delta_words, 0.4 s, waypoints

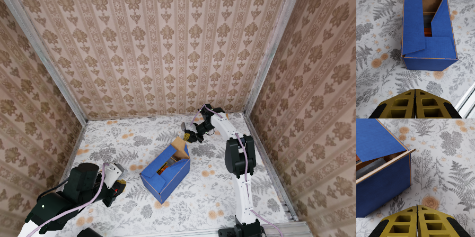R 36 750 533, -75 65 -11, -17 -3 98, 0. L -222 645 250, 46 72 53, 76 -1 -65, 0. Camera 896, -1 74 67, 100 1 0

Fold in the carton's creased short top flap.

R left 2 down 4 near 3 tipnear 2 ccw 1 open 1 L right 4 up 8 away 4 tipaway 3 tipright 2
